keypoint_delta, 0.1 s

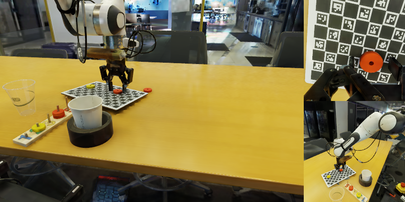R -144 324 771, -2 100 -6, -94 0 35, 56. Camera 349, 0 44 90, 100 1 0

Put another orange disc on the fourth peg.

R501498501494500499502500495
